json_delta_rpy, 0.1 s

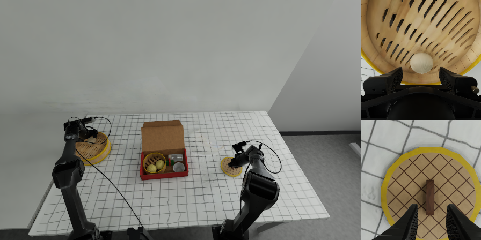R 342 -415 56, 26 10 -96, 33 -94 0, 27. L 536 479 83, 35 12 -93, -32 95 0, 71. Camera -94 -61 910, 68 -4 -73, -4 -100 2

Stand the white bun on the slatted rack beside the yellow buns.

{"right": {"grip": 0.29}, "left": {"position": {"x": 2.6, "y": 1.3, "z": -7.8}, "rotation": {"roll": -0.1, "pitch": 0.6, "yaw": 0.0}}}
